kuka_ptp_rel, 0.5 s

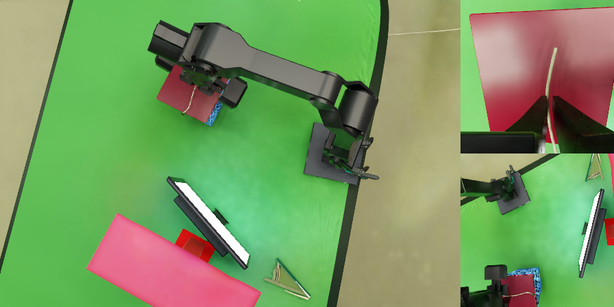R joints -10 103 97 -73 0 96, 371 -65 190, 20 -3 -98, -94 28 -20, 3. Camera 253 146 1005, 2 -9 -100, -98 -21 0

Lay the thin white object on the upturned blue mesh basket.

PTP_REL {A1 -1.27, A2 1.06, A3 -0.67, A4 1.84, A5 -0.39, A6 -1.36}
GRIP(0.0)
